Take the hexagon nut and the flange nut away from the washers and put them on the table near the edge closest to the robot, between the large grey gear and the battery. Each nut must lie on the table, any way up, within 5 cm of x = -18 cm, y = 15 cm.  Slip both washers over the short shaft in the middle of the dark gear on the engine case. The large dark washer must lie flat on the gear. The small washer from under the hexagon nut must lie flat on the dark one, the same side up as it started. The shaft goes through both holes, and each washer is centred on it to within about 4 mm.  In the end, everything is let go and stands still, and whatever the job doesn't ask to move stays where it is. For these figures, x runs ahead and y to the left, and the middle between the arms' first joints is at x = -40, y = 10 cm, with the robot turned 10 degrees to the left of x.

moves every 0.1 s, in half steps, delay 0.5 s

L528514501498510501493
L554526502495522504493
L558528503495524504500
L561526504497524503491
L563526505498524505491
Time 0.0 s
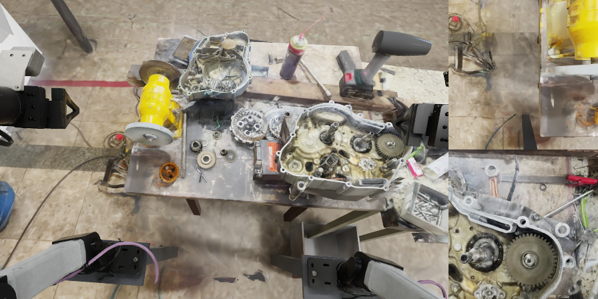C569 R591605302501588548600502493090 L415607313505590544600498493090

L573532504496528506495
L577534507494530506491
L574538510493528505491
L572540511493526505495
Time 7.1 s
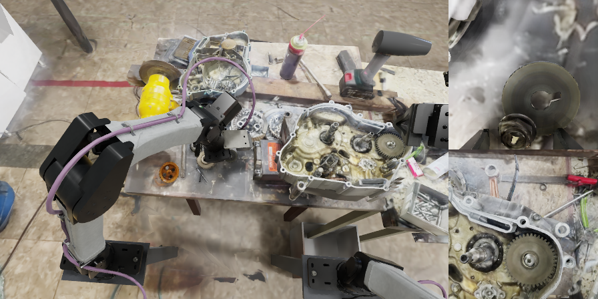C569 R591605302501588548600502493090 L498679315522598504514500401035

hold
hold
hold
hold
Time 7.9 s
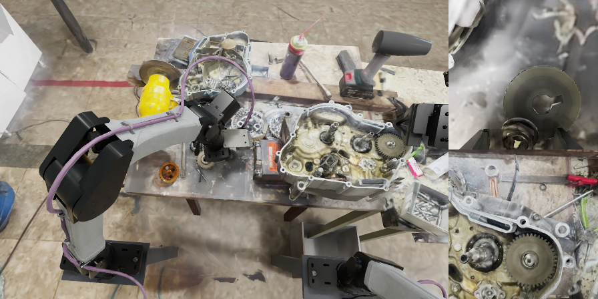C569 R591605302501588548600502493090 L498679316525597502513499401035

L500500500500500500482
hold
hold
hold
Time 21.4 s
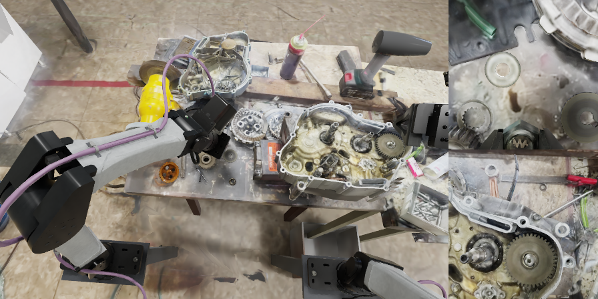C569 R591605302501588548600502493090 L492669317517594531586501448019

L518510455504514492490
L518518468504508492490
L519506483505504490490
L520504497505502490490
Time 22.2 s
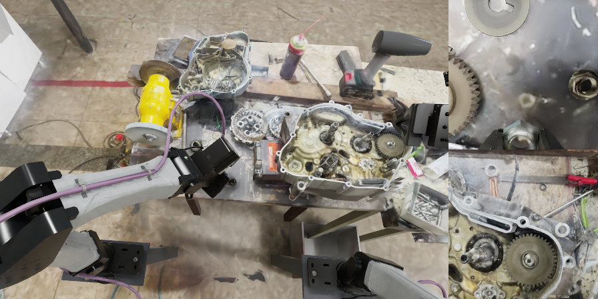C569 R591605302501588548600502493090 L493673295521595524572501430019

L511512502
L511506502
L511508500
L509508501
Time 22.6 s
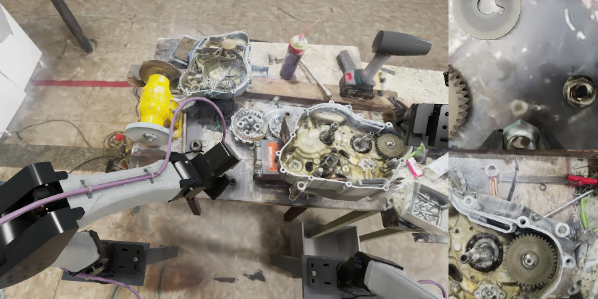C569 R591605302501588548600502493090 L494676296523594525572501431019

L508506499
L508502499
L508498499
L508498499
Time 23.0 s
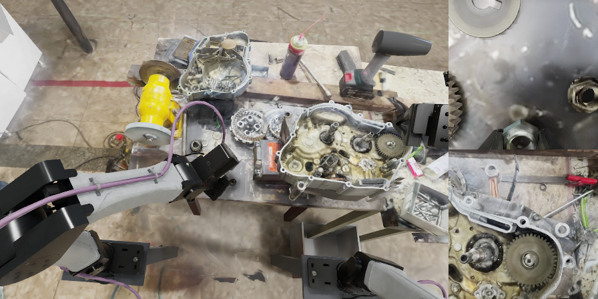C569 R591605302501588548600502493090 L494678296524594525572501431019

L506498498
L506498498
L506500498
L506500498
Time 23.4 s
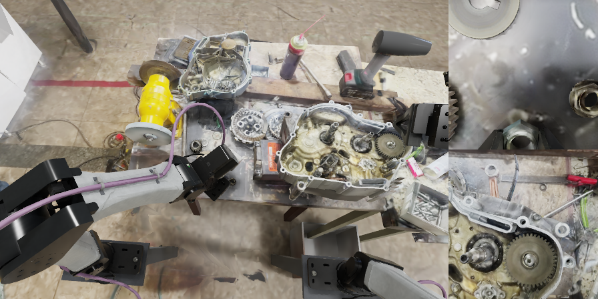C569 R591605302501588548600502493090 L494679296524594526572500431019

L505500496
L503500497
hold
hold
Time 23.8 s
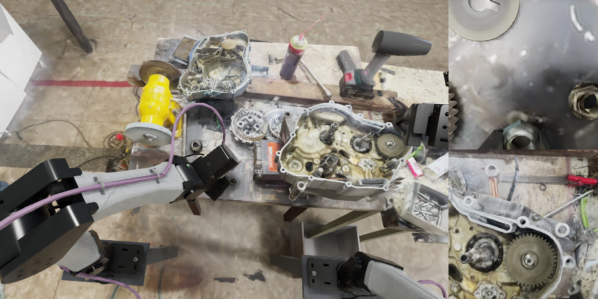C569 R591605302501588548600502493090 L495679296525593526572500431019

hold
L500500500500500500514
L500500500500500500512
L500500500500500500510
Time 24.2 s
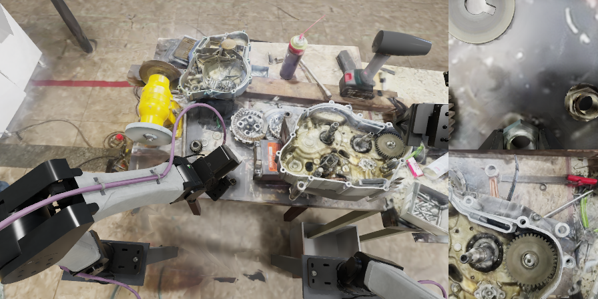C569 R591605302501588548600502493090 L495679296525593526572500430019

hold
hold
hold
hold
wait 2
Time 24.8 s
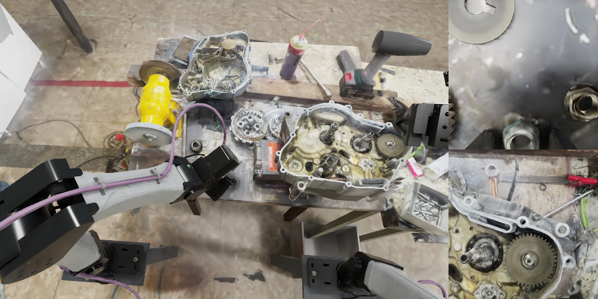C569 R591605302501588548600502493090 L495679296525593526572500430030

hold
R470502504498502501500 L494478496502500495500
R441504506498504501500 L490456491507500489500
R441504506498506501500 L490452491509500488500
R442506504496514501500 L495434493511500483500
R442506504496522501500 L498430494512500481500
R426506507494524500500 L490430489512500481500
R451506505496522499500 L493446492510500486500
R458506506494526500494 L484442491506496492500
R451502507496528499494 L473438489501492497500
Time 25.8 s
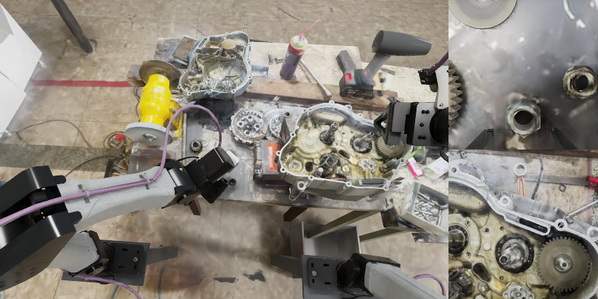C569 R581605304499588547600503496090 L493674294529591528571499430030

R431502508494526500500 L458424483500488500500
R451502507496522499500 L466436489500488500500
R459504504496526499494 L453444493500484500500
R455502503496526499494 L437452495499478503500
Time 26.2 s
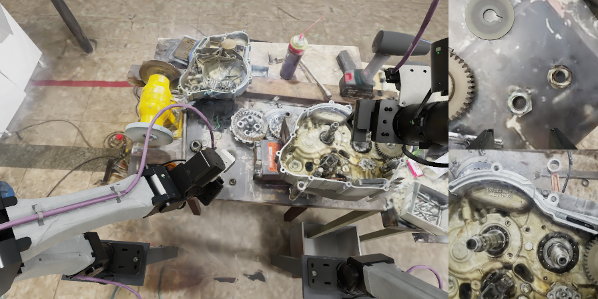C569 R569607305501590544600504491088 L492666293536587533571497429030

R434500504496524499500 L417448493499472503500
R451502505495520498500 L427458498499476503500
R455504503495522498494 L418468497498474505500
R452504502495524498494 L411478493496474508500
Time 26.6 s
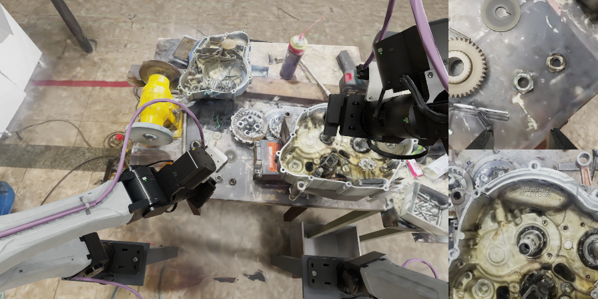C569 R556607306502591542599505484080 L487657290535587533573496432030

R434502504495522498500 L399472491496470508500
R452506502497520497500 L419476493498476507500
R456512503495522498494 L416478491496476508500
R456516501494522496494 L411480489496474508500
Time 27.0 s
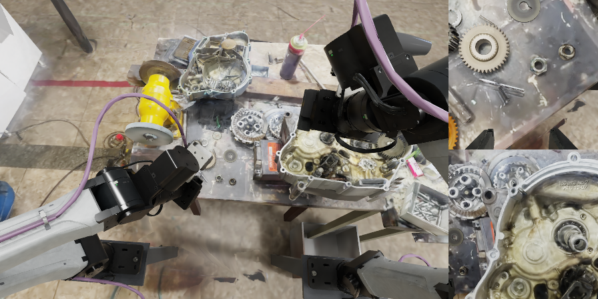C569 R546608308503592539598506479076 L479651289534587536579495439030

R438516505495522498500 L400470489496470508500
R452518502496518495500 L422474489498478505500
R460528501494518496494 L420474490496478506500
R462534501494520496494 L418468491498478505500
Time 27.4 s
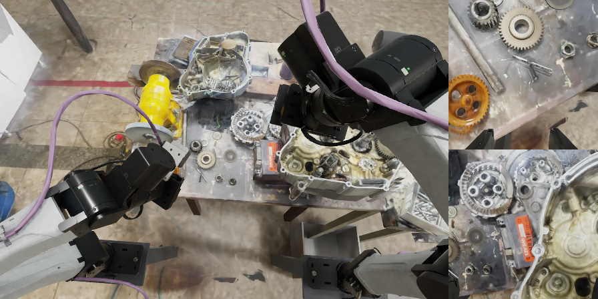C569 R535609309504593537596507473071 L468646288529588539585495447030

R448542504494520496500 L409458490499476504500
R458536502496516495500 L435458489501484502500
R466548501494516494494 L434458494499486503500
R471554502494518494494 L430458499497486503500
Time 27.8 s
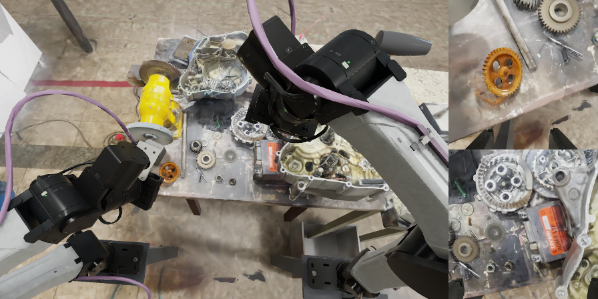C569 R524612310504594534594508467066 L456644287522589540591496459030

R463564504492518496500 L417456504497482503500
R468556505494514496500 L441462500499490503500
R471564502494514496500 L448462502500494500500
R475572500492514496500 L446460509498494501500
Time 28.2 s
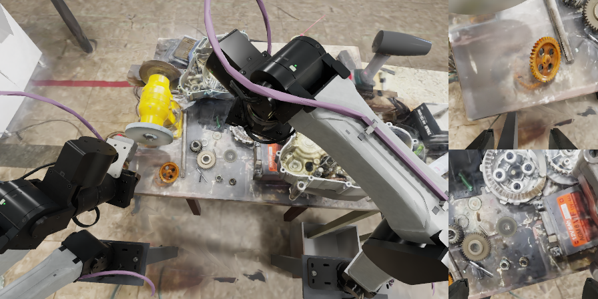C569 R515619310507595530591506459059 L442638288515589543596497473030

R473588497490516497500 L431452520500486500500
R478576497490512495500 L450460515501492502500
R478578497490512497500 L454462514501496502500
R478578497493512498500 L450460515500494500500
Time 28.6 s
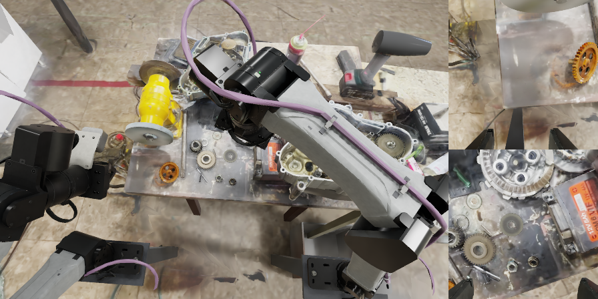C569 R510626312508596527589505454057 L432634289509590543599498484030

R476590493490514497500 L432450524501486502500
R481576494492510496500 L451460517503490501500
R483580495494508496500 L457462515503492501500
R487576494496504495500 L460466512502492499500
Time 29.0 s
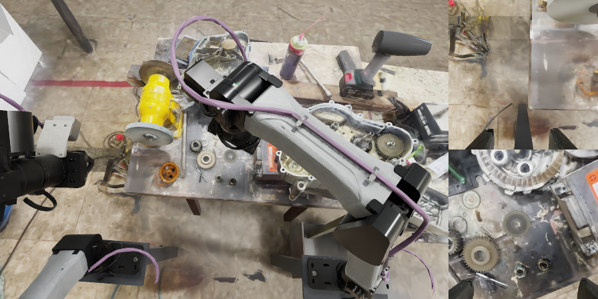C569 R506637312510597523586504449057 L421630293503591542600499494030

R490576495496504495500 L456458513504490501500
R490574495496502495500 L462462513503492501500
R494558494496502495500 L477470506
R497548492 L489478500
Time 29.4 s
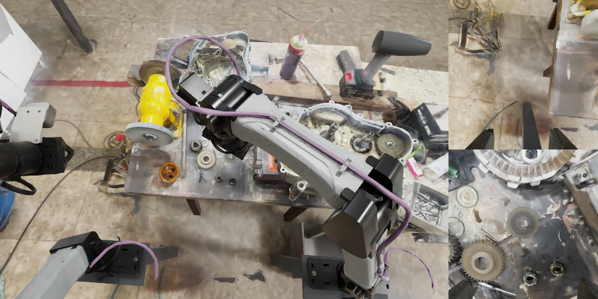C569 R503648312510597520584502445057 L411626297499592540600500504030

R497542492 L496482495
R501544491495500493500 L502482495
R503542490495500493500 L502482495
R507542489495500493500 L501482497
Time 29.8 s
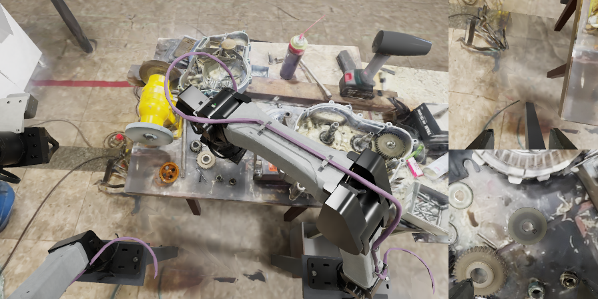C569 R501657312510598519583502444057 L404622300496592539600500510030

R506540487495500493500 L501482497
R506538487495500491500 L501484497
R505534490495500491500 L501490497
R506530487495500491500 L501494497
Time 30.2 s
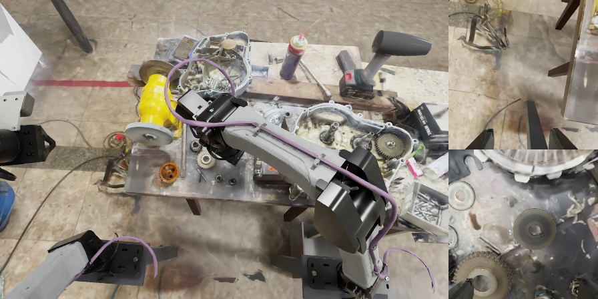C569 R500661313509598520583503444057 L404622300496592539600500509030

R508524487495500491500 L501496497
R510520486495500491500
R510520486495500491500
R512520485495502491500
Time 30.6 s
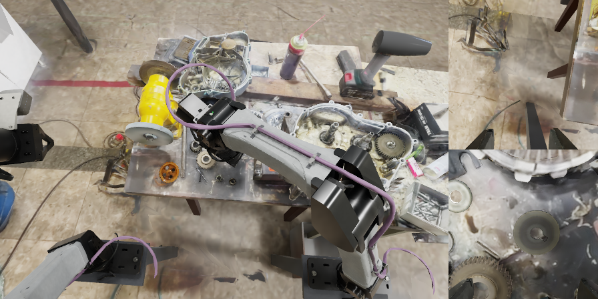C569 R500663313509598520583503444057 L404621300497592540600500509030

R512518487495502491500
R511514490497502492500
R509506495
R508500497
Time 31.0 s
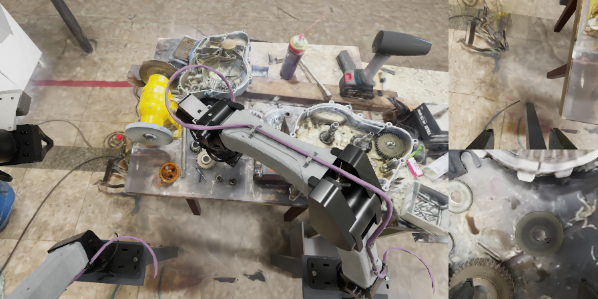C569 R500664313509598520583503444057 L404620299497591540600500509030

R506498500
R505498502
R503498503
hold
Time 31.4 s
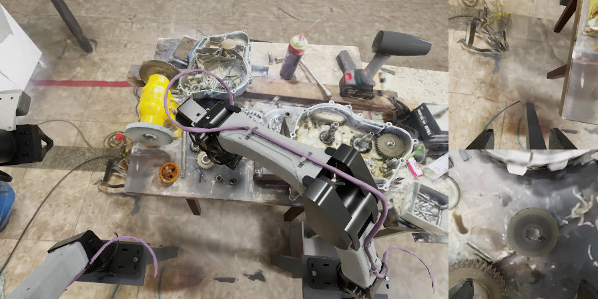C569 R500667311512598517583500444057 L404620299497591540600500509030

hold
hold
hold
R501518515
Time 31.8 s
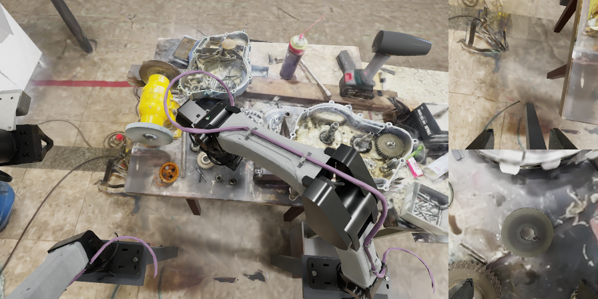C569 R501666311513598518583499444057 L404620299497591540600500509030

R500534525
R501544532
R501544527
R502534523502498506500
R502528516504498505500
R499524515504498505500
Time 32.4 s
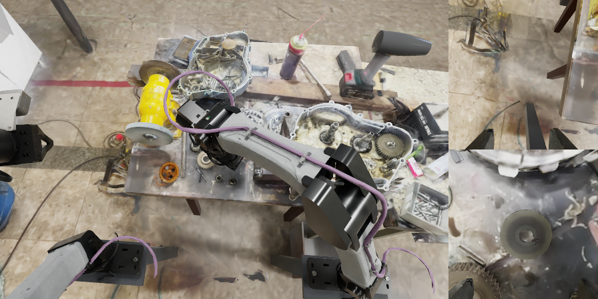C569 R501668311514597517583498444057 L404620299497591540600500509030

R500520513504498505500
R501518510502498506500
R503518508
R500516511502498506500
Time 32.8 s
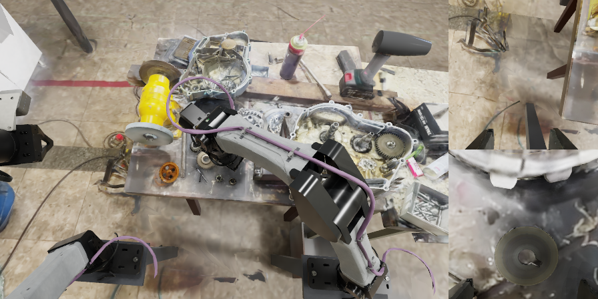C569 R502675313515598516582497443057 L404620299497591540600500509030

R496514514504498505500
R496510514504498505500
R496506514
R498506511
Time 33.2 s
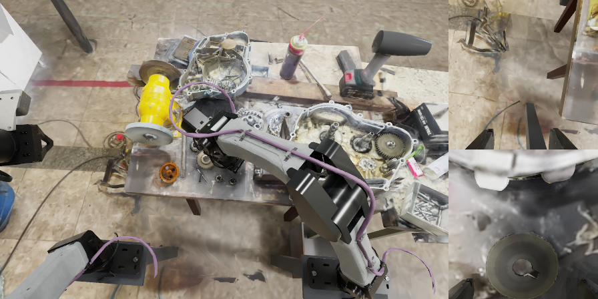C569 R503678312515598516582497443057 L404620299497591540600500509030

R500506511
R500506511
R500506511
R501506508
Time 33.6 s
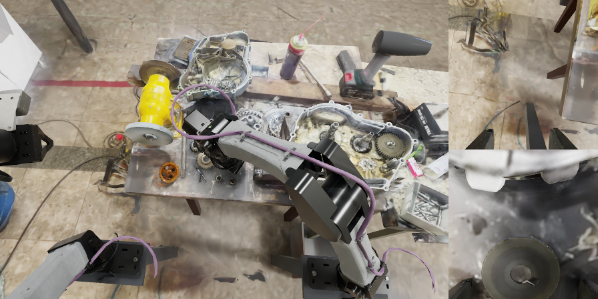C569 R503679312514597517582498443057 L404620299497591540600500509030

R502506506
R503506501
R504504499
R503504497
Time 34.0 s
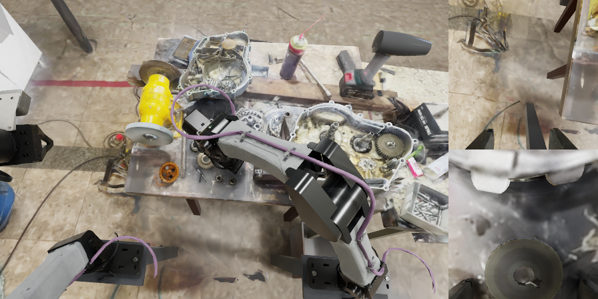C569 R503679313514597518583499444057 L404620299497591540600500509030

R503504497
R503504497
R503504497
R503504497
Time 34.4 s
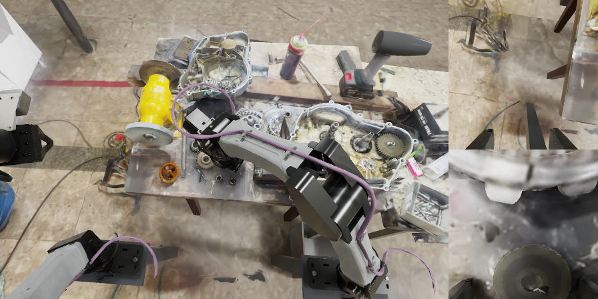C569 R502679314513597519583500444057 L404620300497591540600500509030

R503504497
R503504497
R503486497499500503500
R503468497502500506500
R503466497502500506500
R501462497503500508500
R501466504502502506500
R506470506502504506500
R502476506
R499482503501502502500
R494484500
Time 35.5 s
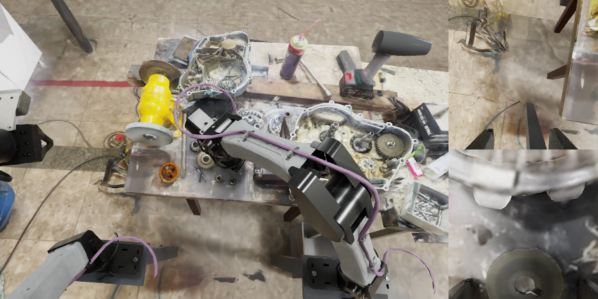C569 R504679314513597519583500444057 L404620300497591540600500509030

R494488500
R494494500498500501500
R494494500
R494500500
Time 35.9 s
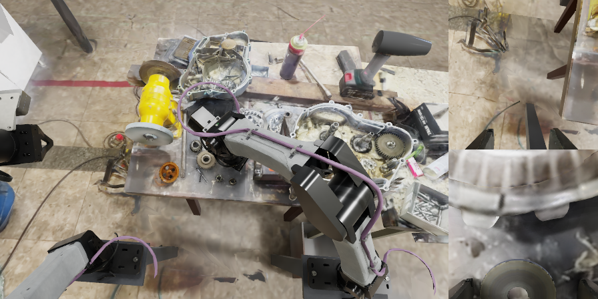C569 R505679315513597519582500443057 L404620300497591540600500509030

R494504500497500499500
R494504500
R494504500
R493504498
R495504498
R497504497
R498504494
R498504494
R498504494
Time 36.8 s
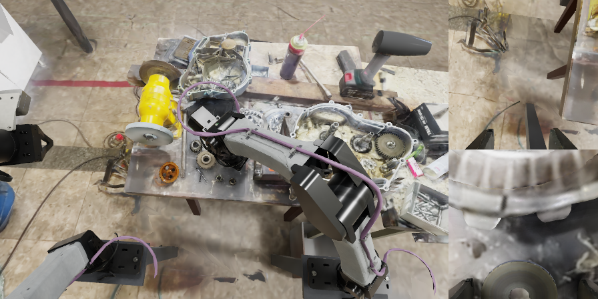C569 R505679315513597519582500443057 L404620300497591540600500509030

R499504496
R501504497
R501504497
R501504497
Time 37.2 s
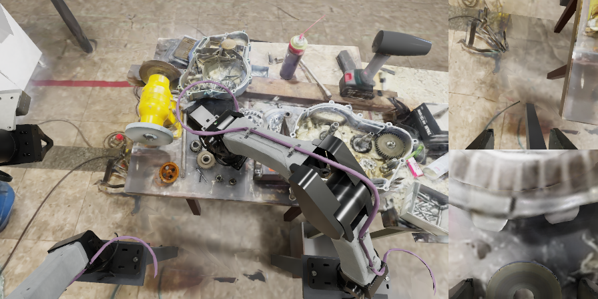C569 R505679315513597519582500443057 L404620300497591540600500509030

R501504496
R501504497
R501504497498500501460
R501504497498502501460
R504504494497500499460
R502504495497500499460
R504504494497500499460
R504504494
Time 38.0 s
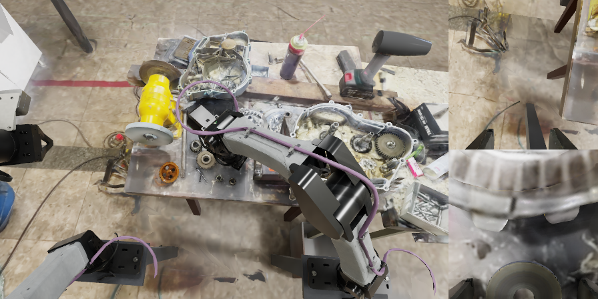C569 R504679316512597519582501443043 L404620300496591540600500509030

R504504494
R504504494
R504504494
R504504494
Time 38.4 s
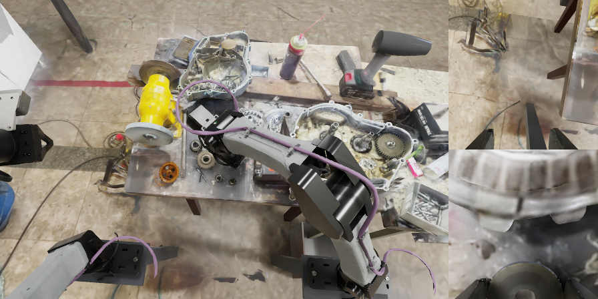C569 R504679316513597519582500443043 L404620300496591540600500509030

R504504494
R504504494
R504504494
R502504495
R504504494
R504504494
R504504494
R504504494
R501474497501500504490
R498444501508500510490
R493410505514500516490
R490376508521500522490
R488334515523502522490
R488348519521502518490
R493338515517504513490
R510332509514508510490
R516356503513508506490
R528338501515508505490
R544326497515510505490
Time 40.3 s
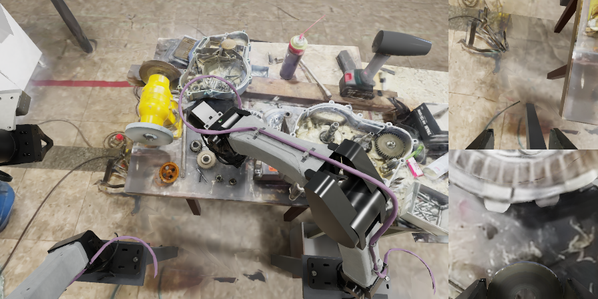C569 R504668315508597522582507443043 L404620300496591540600500509030

R539350503515510505490
R549336500517510507490
R566332494518512504490
R556358495518510504490
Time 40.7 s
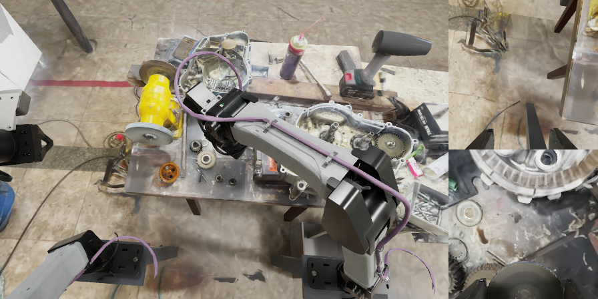C569 R504654316507597523581508442043 L404620300496591540600500509030

R571346490520510503490
R594350484522512503490
R579372489522510503490
R598370484524510502490
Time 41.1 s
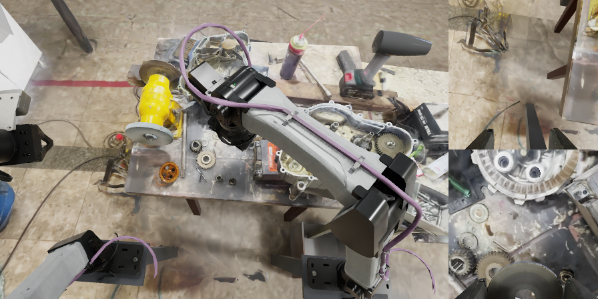C569 R507639316507597523579508440043 L404620300496591540600500509030

R600388484523508500490
R608400483522506501490
R614412481523506498490
R585428483521502499490
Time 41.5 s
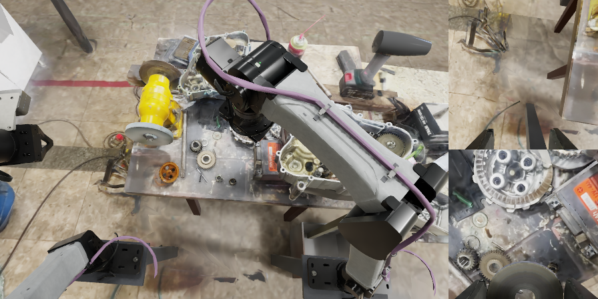C569 R517624315509596526576510435043 L404620300496591540600500509030

R581440484518500496490
R586448486515500495490
R603452485514504493490
R585448487517502494490
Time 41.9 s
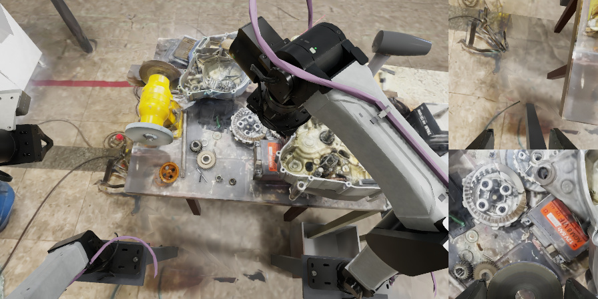C569 R531616313511595528572512432043 L404620300496591540600500509030

R581444484517500494490
R585448483515500495490
R598452478512502492490
R583454481514502493490
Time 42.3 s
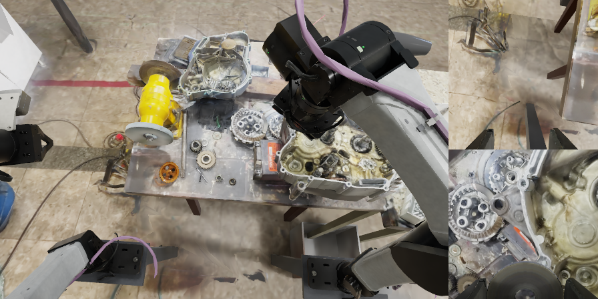C569 R543615312515595526571508430043 L404620300496591540600500509030

R577452479514500493490
R584456479512500492490
R598456476511500490490
R579458478512500492490
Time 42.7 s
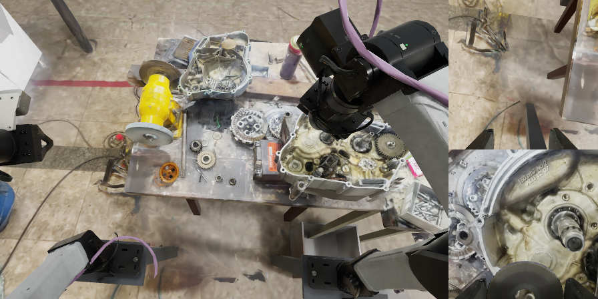C569 R554614311518595525569506428043 L404620300496591540600500509030

R576462475509498490490
R581468476507498491490
R594474473505500490490
R591484474506498492490
